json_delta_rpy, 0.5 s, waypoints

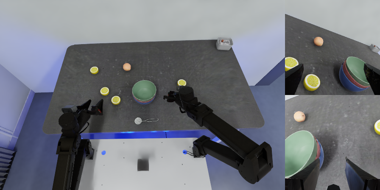R 283 -168 176, 78 29 -56, 8 -92 -38, 36. L 216 237 220, 91 -37 -17, -25 -84 49, 88. Camera -163 -17 920, 51 2 -86, -1 -100 -2

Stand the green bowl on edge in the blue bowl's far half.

{"right": {"position": {"x": 61.5, "y": 80.9, "z": -27.7}, "rotation": {"roll": -17.6, "pitch": 13.1, "yaw": 6.4}}, "left": {"position": {"x": 0.0, "y": -0.1, "z": 0.0}}}
